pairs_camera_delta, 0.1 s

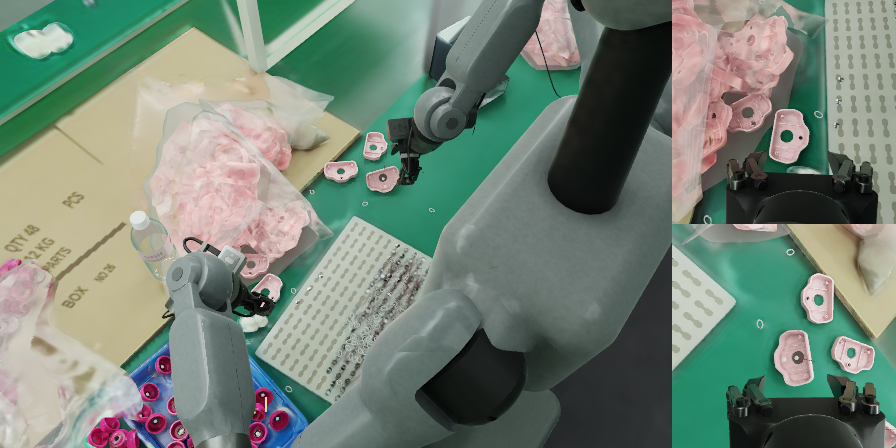R 140 -130 1251, -16 24 96, -14 -97 22, 74. L -163 149 1108, 17 16 97, 86 46 -23, 74. Camera 1108, 0 -52 -86

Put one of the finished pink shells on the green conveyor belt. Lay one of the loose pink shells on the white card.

R: position x=-7 y=+4 z=+4 rotation rx=+0.5 ry=+0.7 rz=-2.2 grip=-1 | L: position x=-1 y=-3 z=+8 rotation rx=-1.4 ry=+1.0 rz=+1.6 grip=-1
